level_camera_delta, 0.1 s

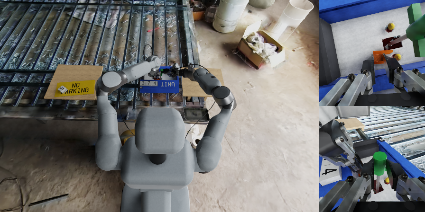R 50 1020 927, -88 31 36, 39 3 92, 22. L -7 1081 903, 3 94 34, 99 1 -13, 15. Camera 1206, 2 86 51, 100 -3 0

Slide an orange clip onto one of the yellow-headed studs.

R500500500500500500478 L506510498499500499485
